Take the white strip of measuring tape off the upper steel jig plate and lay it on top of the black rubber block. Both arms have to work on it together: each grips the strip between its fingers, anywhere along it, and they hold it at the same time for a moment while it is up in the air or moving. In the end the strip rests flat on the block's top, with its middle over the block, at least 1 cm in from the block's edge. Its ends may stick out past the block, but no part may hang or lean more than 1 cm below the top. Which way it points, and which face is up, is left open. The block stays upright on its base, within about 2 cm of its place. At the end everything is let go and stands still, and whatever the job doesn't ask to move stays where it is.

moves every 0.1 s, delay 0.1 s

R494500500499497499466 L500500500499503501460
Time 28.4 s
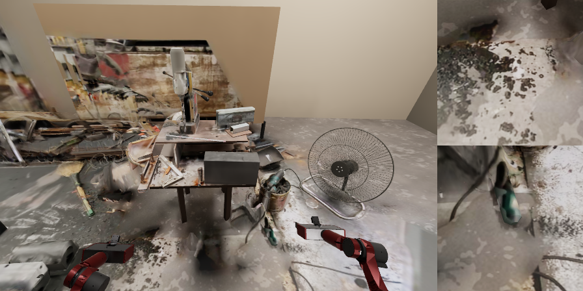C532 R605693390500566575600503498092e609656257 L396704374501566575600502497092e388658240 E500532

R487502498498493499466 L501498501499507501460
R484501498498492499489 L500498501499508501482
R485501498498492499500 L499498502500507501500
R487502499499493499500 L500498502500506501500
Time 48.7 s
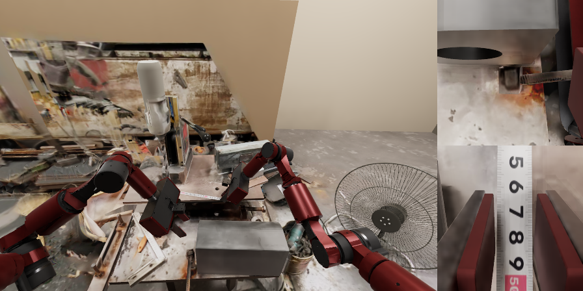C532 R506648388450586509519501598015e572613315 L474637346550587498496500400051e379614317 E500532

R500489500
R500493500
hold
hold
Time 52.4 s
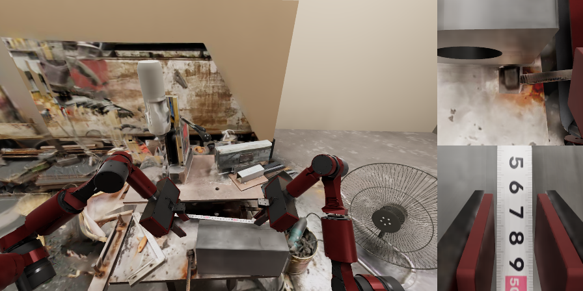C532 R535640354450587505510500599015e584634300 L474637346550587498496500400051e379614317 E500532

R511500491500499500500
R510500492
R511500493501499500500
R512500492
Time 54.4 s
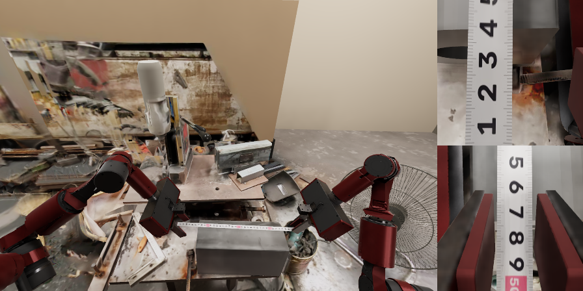C532 R561632343450586502505500600015e602635300 L474637346550587498496500400051e379614317 E500532

hold
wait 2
L500500502500500500495
L500500503500500500495
L500500502500500500493
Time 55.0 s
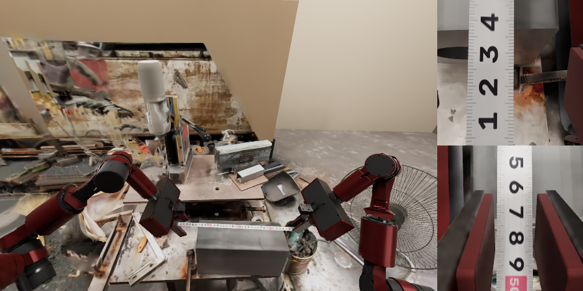C532 R561632343450586502505500600015e602634301 L474637346550587498496500400047e379614317 E500532

L500500501500500500493
L500500500500500500493
L500500500500500500493
L500500500500500500493
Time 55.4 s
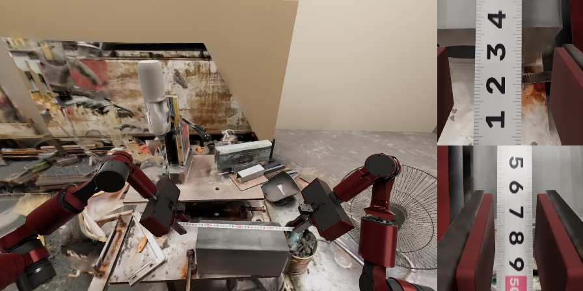C532 R561632343450586502505500600015e602634301 L474637347549587498496500400035e379614317 E500532

L500500500500500500493
L500500500500500500493
L500500500500500500493
L500500500500500500493
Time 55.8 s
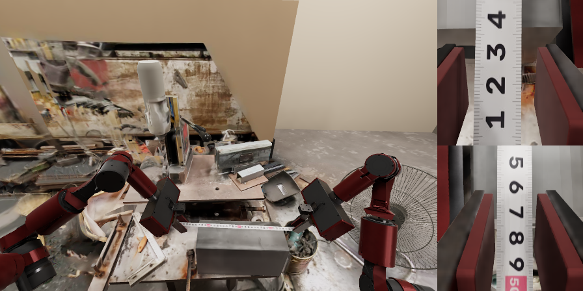C532 R561632343450586502505500600015e602634301 L474637347549587498496500400023e379614317 E500532

L500500500500500500493
L500500500500500500493
L500500500500500500494
L500499500500500500494
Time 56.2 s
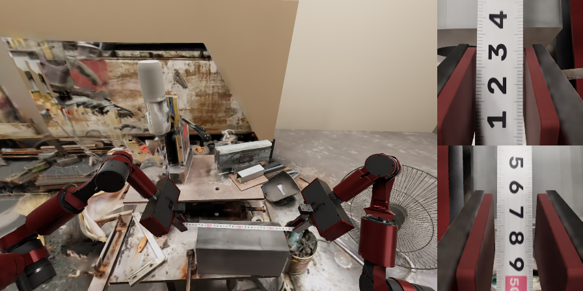C532 R561632343450586502505500600015e602634301 L474637347549587498496500400015e379614317 E500532

L500499500500500500495
L500500500500500500507
R501506501 L502506500
R503512502 L503511501
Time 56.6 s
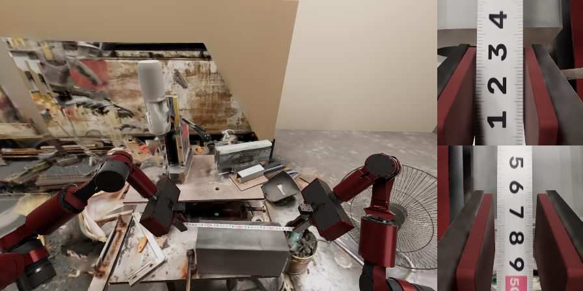C532 R562632343450586502505500600015e602635300 L474637347550587498496500400015e379614317 E500532

R504514502 L504513502
R502508501 L502508501
R502508500 L501507501
R502510501e511504494 L502509501e508510495
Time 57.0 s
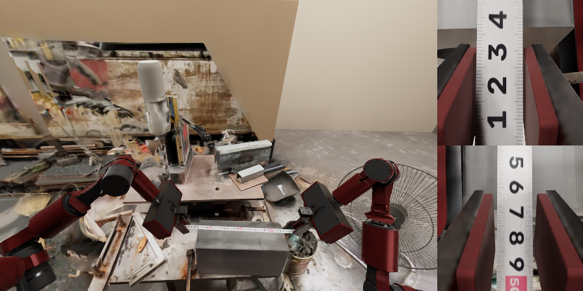C532 R563636343450586502505500600015e604636298 L475641347550587498495500400015e380617315 E500532

R502511501e512504493 L503510501e509511494
R503510501 L503509500
R502509501 L502509500
R502508500 L502508500
